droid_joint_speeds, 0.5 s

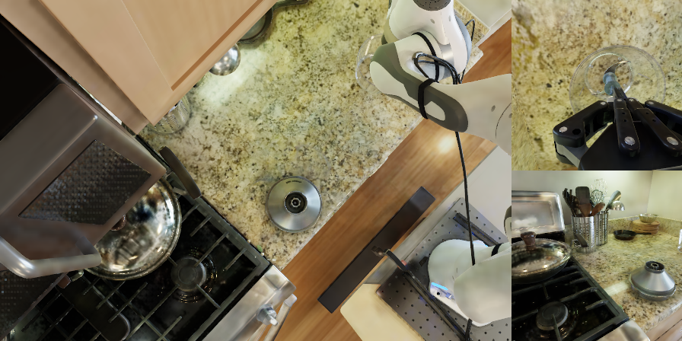R joints -19 7 -3 -129 1 135 -23, 491 -199 110, -2 0 -100, 0 100 0, 0. Camera 403 317 1343, 9 -9 -99, -69 -72 0

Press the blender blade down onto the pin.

[0.00, 0.00, 0.00, 0.00, 0.00, 0.00, 0.00, 1.00]
